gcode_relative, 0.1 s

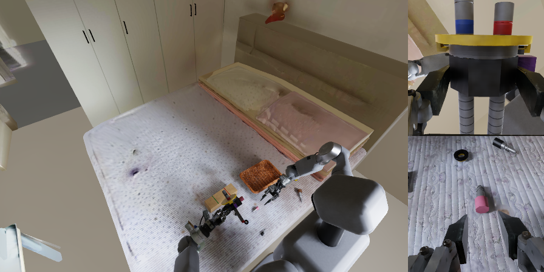R 368 -239 63, 3 74 -67, 100 -4 1, 36. L 359 121 463, 2 -92 39, -53 32 79, 64. Camera 41 520 1495, 56 -40 -73, -58 -81 0

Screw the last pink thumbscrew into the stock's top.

T1 G91 G1 X-0.8 Y-1.7 Z-4.8 A-0.1 B-0.2 C-0.1 S37.0
T2 G91 G1 X0.0 Y0.0 Z0.0 A0.0 B0.0 C0.0 S44.5
